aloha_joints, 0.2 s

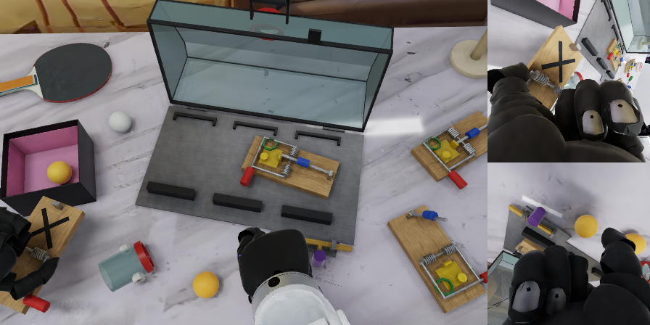R joints -92 -68 36 -115 -97 30 53, 324 -19 70, 0 1 -100, -99 17 0, 55, tips -69 -99 192, -58 -167 207, -50 -116 104, -25 -109 113, -14 -107 107. L joints 34 -8 -1 -91 132 -1 69, 342 318 122, 43 -15 -89, -34 -94 -1, 62, tips -38 98 214, -22 170 218, -23 116 122, -2 109 119, 11 106 111. Camera 158 -5 698, 47 4 -88, 2 -100 -4
[0.587, -0.147, -0.009, -1.586, 2.304, -0.010, 1.197, 0.66, -0.038, 0.098, 0.214, -0.022, 0.170, 0.218, -0.023, 0.116, 0.122, -0.002, 0.109, 0.119, 0.011, 0.106, 0.111, -1.598, -1.195, 0.631, -2.008, -1.701, 0.517, 0.927, 0.58, -0.069, -0.099, 0.192, -0.058, -0.167, 0.207, -0.050, -0.116, 0.104, -0.025, -0.109, 0.113, -0.014, -0.107, 0.107]

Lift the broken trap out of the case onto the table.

[0.636, -0.196, 0.015, -1.504, 2.314, 0.064, 1.179, 0.20, -0.038, 0.098, 0.214, -0.023, 0.170, 0.218, -0.023, 0.116, 0.122, -0.002, 0.109, 0.119, 0.011, 0.106, 0.111, -1.598, -1.195, 0.631, -2.008, -1.701, 0.517, 0.927, 0.62, -0.068, -0.099, 0.192, -0.058, -0.167, 0.207, -0.050, -0.116, 0.104, -0.025, -0.109, 0.113, -0.014, -0.107, 0.107]
